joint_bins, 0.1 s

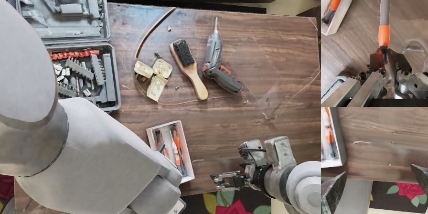R joints -2 24 -89 117 110 -22 46, 196 -267 92, 0 0 -100, 25 -97 0, 88. L joints -19 -82 112 -107 -33 36 8, 232 -4 90, 3 -15 -99, -73 67 -13, 10. Camera 306 200 867, 6 -35 -93, -2 -94 35

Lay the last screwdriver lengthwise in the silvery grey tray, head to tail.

128 128 128 128 128 128 128 255 126 119 130 132 133 125 131 18
